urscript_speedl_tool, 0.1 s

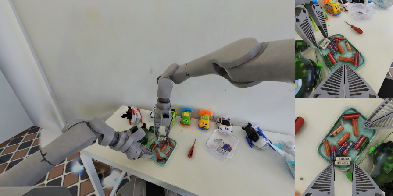R 75 537 538, -1 100 0, -100 -1 -4, 56. L 9 547 412, 63 74 25, 36 1 -93, 0. Base. Camera 566, -1 46 89, 100 2 0

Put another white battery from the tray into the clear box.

speedl(in_tool([0.004, 0.003, 0.005, 0.00, 0.00, 0.00]), a=5) # right
rq_move(135) # right
speedl(in_tool([0.000, 0.000, 0.000, 0.00, 0.00, 0.00]), a=5) # left
rq_move(255) # left
set_base([0.000, 0.000, 0.00])
